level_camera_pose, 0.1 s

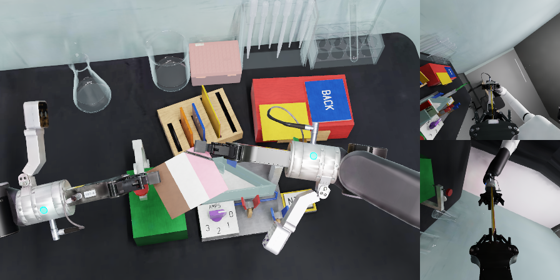R -13 761 341, -99 -5 13, -1 -90 -44, 4. L -88 784 299, 97 -12 19, -2 -89 -46, 4. Camera 1084, 0 91 42, 100 0 0
R497690335401495513499410456004 L478696325597488519498411454004

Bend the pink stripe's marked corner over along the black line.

R496691335401492511504405471000 L478696325597488519498411454000
